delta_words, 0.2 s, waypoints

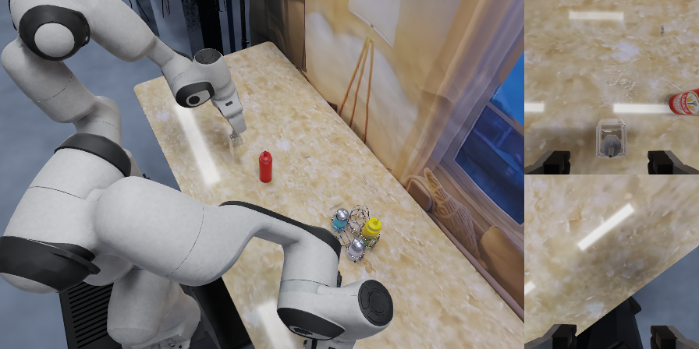R 100 847 177, -26 96 6, -24 0 -97, 52. L -103 902 859, 18 98 8, 40 0 -91, 54. Camera 1082, -1 82 57, 100 1 0

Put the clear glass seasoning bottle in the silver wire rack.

R open 1 L left 1 down 17 near 2 ccw 1 tipright 1 close 1
